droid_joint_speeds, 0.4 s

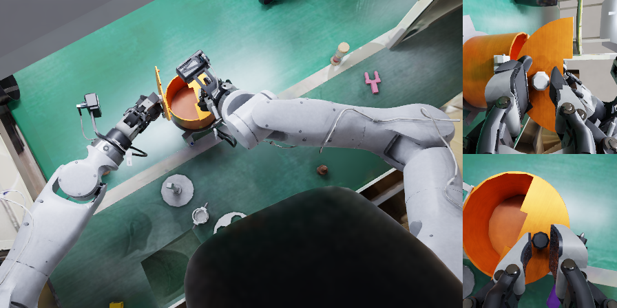R joints -25 -58 18 -103 -34 46 53, 519 -44 210, 67 23 -71, 33 -94 0, 17. L joints 25 -41 -5 -85 -56 -17 -13, 530 82 232, 55 -81 -18, -3 -24 97, 17. Camera 192 19 1037, 18 -7 -98, -37 -93 0

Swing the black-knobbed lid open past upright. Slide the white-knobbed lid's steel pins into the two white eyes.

[0.00, 0.00, 0.00, 0.00, 0.00, 0.00, 0.00, 0.92, -0.01, -0.03, -0.01, 0.05, -0.01, 0.00, -0.03, 0.98]
